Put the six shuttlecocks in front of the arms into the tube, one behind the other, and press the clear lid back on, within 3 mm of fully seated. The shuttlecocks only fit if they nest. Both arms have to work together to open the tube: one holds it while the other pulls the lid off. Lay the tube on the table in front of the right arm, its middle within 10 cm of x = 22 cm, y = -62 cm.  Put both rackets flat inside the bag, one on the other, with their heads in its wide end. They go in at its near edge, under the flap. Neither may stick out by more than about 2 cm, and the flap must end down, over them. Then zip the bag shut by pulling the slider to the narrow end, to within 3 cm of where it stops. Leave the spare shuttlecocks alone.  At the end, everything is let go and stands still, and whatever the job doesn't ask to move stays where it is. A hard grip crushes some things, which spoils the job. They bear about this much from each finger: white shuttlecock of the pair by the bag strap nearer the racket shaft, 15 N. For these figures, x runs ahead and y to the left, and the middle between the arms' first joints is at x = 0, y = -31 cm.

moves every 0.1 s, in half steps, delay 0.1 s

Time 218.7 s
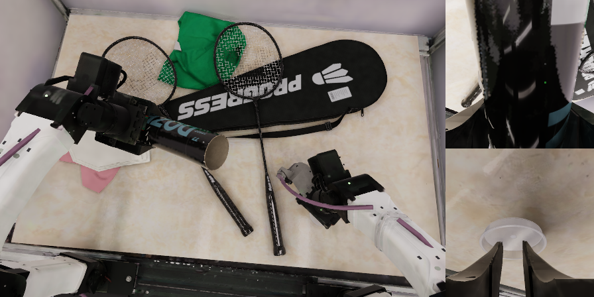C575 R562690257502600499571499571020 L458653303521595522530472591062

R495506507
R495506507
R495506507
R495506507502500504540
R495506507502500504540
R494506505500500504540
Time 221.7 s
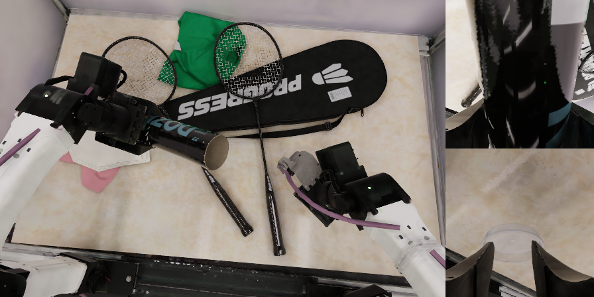C575 R556673262491599512569498572040 L458653303521595522530472591062

R424378502523486546511
R422376504525486548511
R420374504527486550511
R418372506529484549511
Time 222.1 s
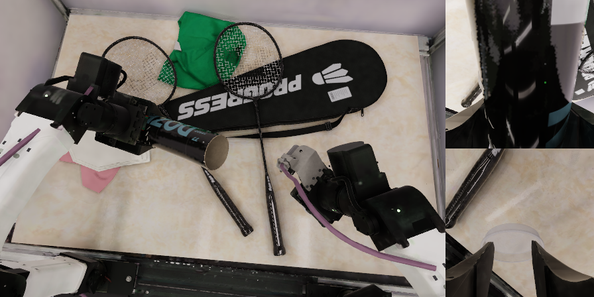C575 R545658265471593524565501576040 L458653303521595522530472591062

R418370506529484551511
R417368510531484551511
R415364517535486553511
R413358519538486554511
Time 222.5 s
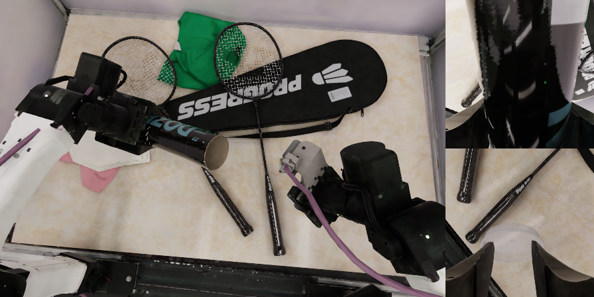C575 R535644267451581532559504580040 L458653303521595522530472591062

R413352519540484554511
R414348521542484556511
R412346521544484556511
R412344523546484556511
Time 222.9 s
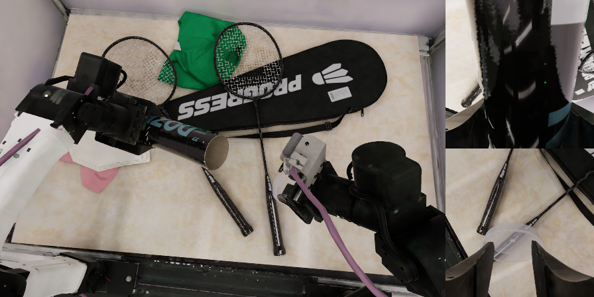C575 R524629270434564539554504584040 L458653303521595522530472591062

R435370517537488545511
R443400518529492533511
R453428517523494524511
R453446517520496518511
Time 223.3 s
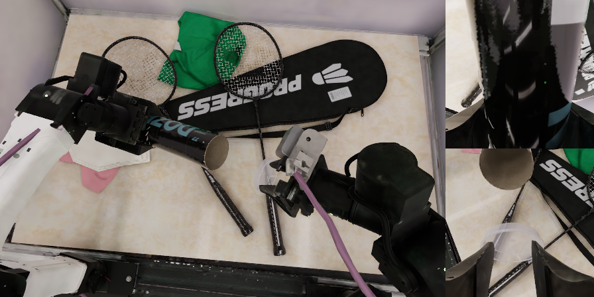C575 R514619272423547543550503587040 L458653303521595522530472591062

R460458520516498515511
R470466521513500513511
R478470520513502511511
R482472518513502509511
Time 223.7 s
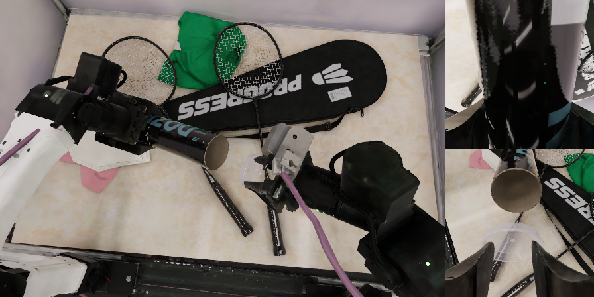C575 R508617274419541542547503588040 L458653303521595522530472591062

R483476514511502507511
R483480514511502507511
R485482514509502507511
R491480511509502505511
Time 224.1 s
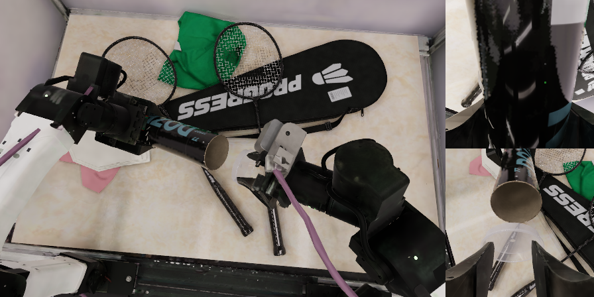C575 R505617276418539543547502588040 L458653303521595522530472591062

R495478509509502505511
R499476506509502505511
R501474506509502505511
R502476504508500503511
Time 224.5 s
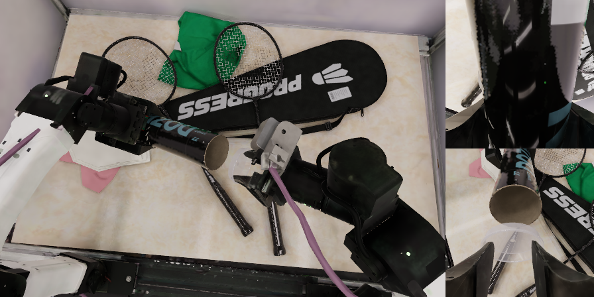C575 R503617277418538543547502588040 L458653303521595522530472591062

R502478504508500503511
R502478504508500503511
R502480502506500503511
R502480502506500501511
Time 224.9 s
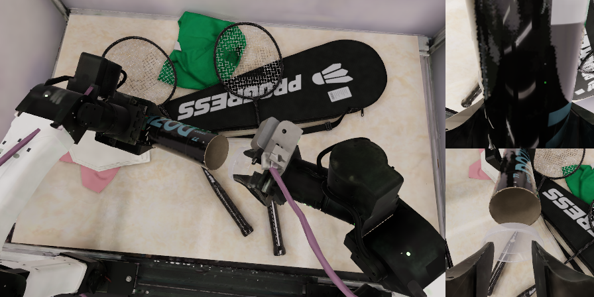C575 R503616277418537543547502588040 L458653303521595522530472591062

R504484500506500501511
R504484500506500501511
R504484500504500502511
R502486502504500502511
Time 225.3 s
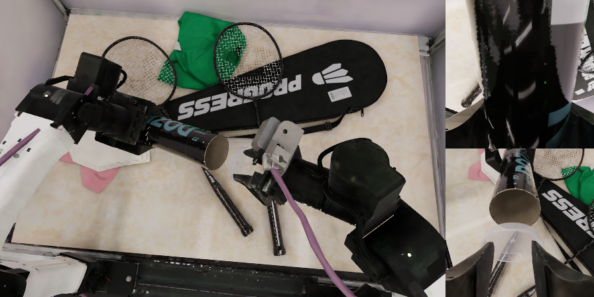C575 R503616277418537544547501588040 L458653303521595522530472591062

R500492502502500500511
R500498500502500500511
R500502500500500500511
R502504500500500498511
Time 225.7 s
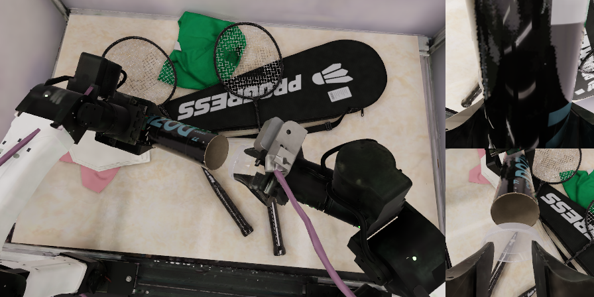C575 R503614277417535544547500588040 L458653303521595522530472591062

R502504500500500498511
R500504500500500500511
R500504500500500500511
R500504500498500500511
R500504500498500500511
R500504500498500500511
R500502500498500500511
R485508508500500502511
R471512515503500506511
R460518522503500508511
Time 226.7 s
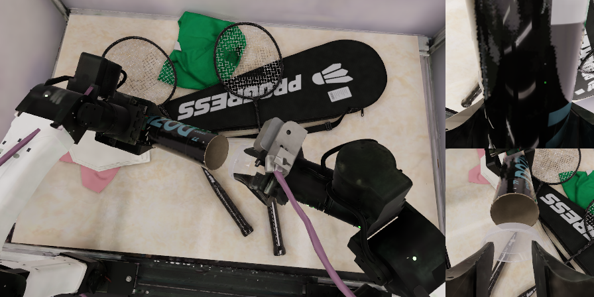C575 R503613277417534545547499588040 L458653303521595522530472591062

R450528527501500508511
R454536525496502504511
R464532520494502505511
R473524515494502503511
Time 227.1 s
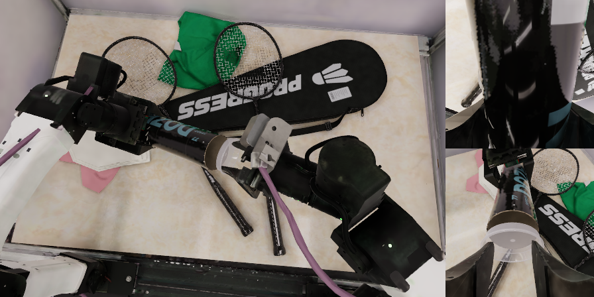C575 R498615280416530545546497588040 L458653303521595522530472591062

R479522512494502503511
R483524508494502501511
R484524504494502501511
R488526501492502501511
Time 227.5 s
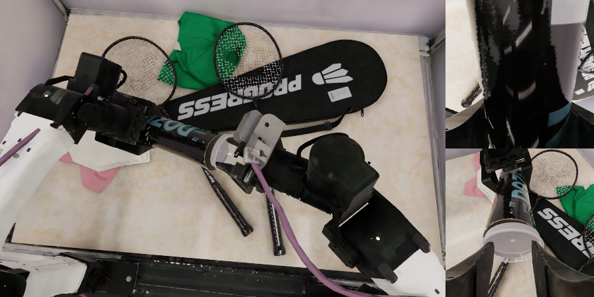C575 R496615282416529546547497588040 L458653303521595522530472591062

R492532499492500499511
R496536498490500499511
R498538496492500499511
R498536496492500499511
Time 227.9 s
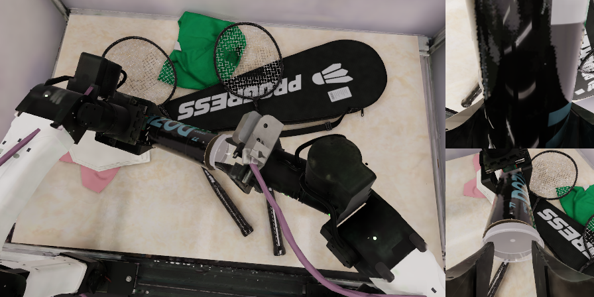C575 R496616282416529546547497588040 L458653303521595522530472591062

R498532496492500499511
R494524499492500497511
R490522501491500495511
R488524503487500489511
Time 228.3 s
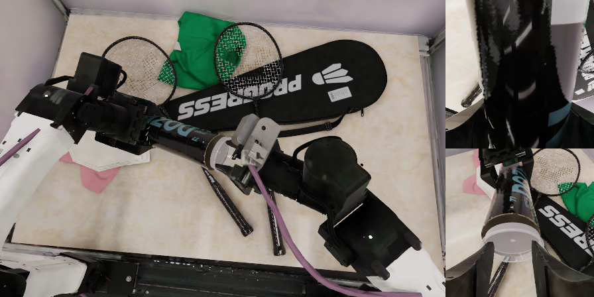C575 R496619282416530546547497588040 L458653303521595522530472591062

R484526506484502483511
R484524506482500478511
R486526501481500474511
R490530501481500472511
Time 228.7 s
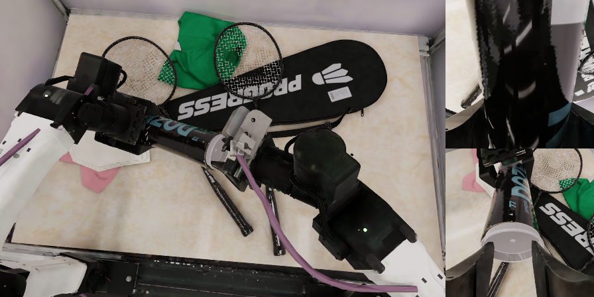C575 R494618283418535545548499588040 L458653303520595522529472592062

R490536499481500472511
R488538497483500474511
R488540497483498476511
R488542497488498481511 L506500497
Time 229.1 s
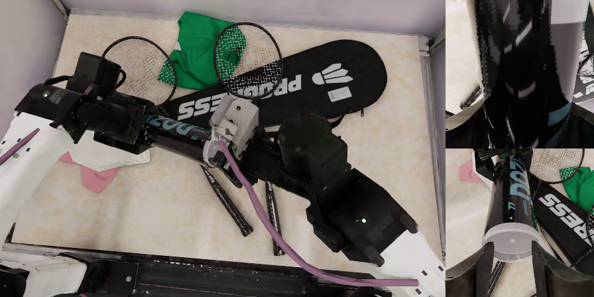C575 R493618284422545544548499587040 L457653304519596523529472592062

R488542497488498485511 L506500497
R487542495491498489511 L508500497
R488540497491498491511 L508498497
R488540497491498491511 L508498497
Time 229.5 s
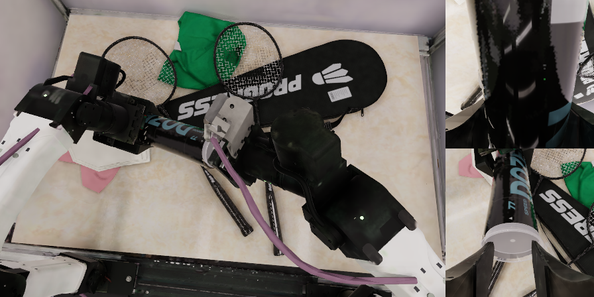C575 R493618284423548543548499588040 L457653304518596523529472592062

R488540497491498491511 L508498497
R488538497491498491511 L508498497
R490538499491498491511 L508498497
R492536499493498491511 L510498497
R492538499493498491511 L510498497
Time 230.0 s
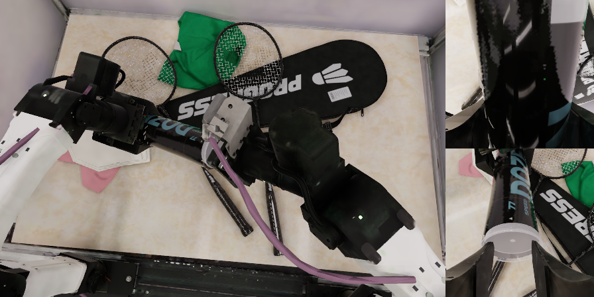C575 R492619284423548543548499588041 L457653304518596523530472591062

R490536499493498493511 L510498497
R492536499493498493511 L510498497
R492536499493498493511 L508498497
R492536499493498493511 L508498497
R492536499493498493511 L508498497
R492536499493498493511 L508498497
R492536499493498493511 L510498497
R492536499493498493511 L510498497
R497530494496498496511 L508498497
R503522492498498500511 L508498497
R509516489498498504511 L510498497
R517510486501498506511 L508498497
R522502484501498508511 L508498497
